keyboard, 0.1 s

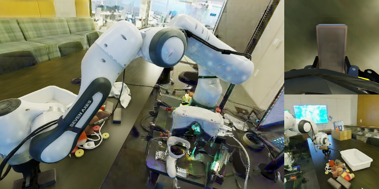R -313 585 267, -3 100 0, -46 -2 89, 48. Camera 622, 7 52 85, 99 -14 0

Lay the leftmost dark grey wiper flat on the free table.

> f3 x40
